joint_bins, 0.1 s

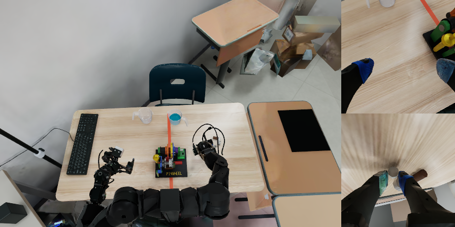R joints 44 18 -77 28 -23 37 -27, 365 -265 14, 32 -42 -85, 94 27 22, 15. L joints 32 -49 -19 113 -48 -20 37, 265 233 199, 67 -32 -67, -43 -90 -1, 91. Camera -87 -10 1242, 50 0 -87, -3 -100 -2

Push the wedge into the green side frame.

128 128 128 129 128 128 127 4 128 128 128 128 128 128 128 255
